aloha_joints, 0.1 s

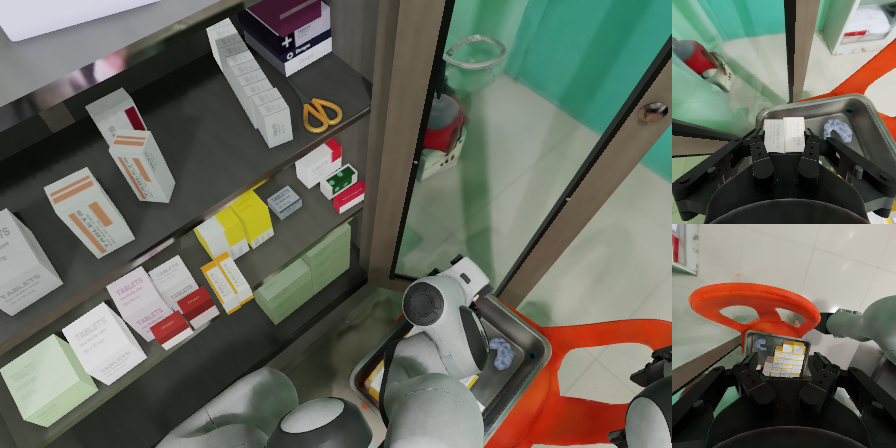R joints 43 -46 -27 -126 -18 84 67, 335 -230 469, -1 1 -100, -100 1 1, 85. L joints 73 -33 -106 -140 -101 166 26, 510 33 149, 55 -13 -82, -31 -95 -6, 50. Camera 19 31 1164, 41 28 -87, 57 -82 0
[1.275, -0.571, -1.853, -2.443, -1.757, 2.896, 0.462, 0.59, 0.750, -0.803, -0.466, -2.207, -0.321, 1.466, 1.170, 1.00]

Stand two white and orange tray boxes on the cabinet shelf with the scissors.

[1.035, -0.405, -1.578, -2.512, -1.389, 2.922, 0.176, 0.12, 0.750, -0.803, -0.466, -2.207, -0.321, 1.466, 1.170, 1.00]
